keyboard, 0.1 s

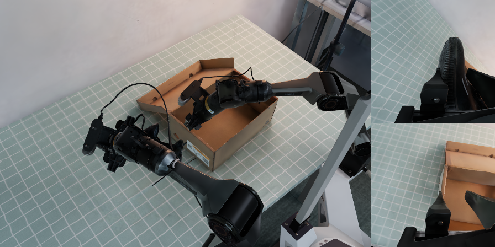R 26 876 699, -40 86 31, 60 -1 80, 54. L -183 791 544, -31 79 53, 33 -43 84, 61. Camera 1042, 0 79 61, 100 0 0

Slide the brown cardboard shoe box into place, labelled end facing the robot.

R> a5 f10 s2 e3 j1 L> x40
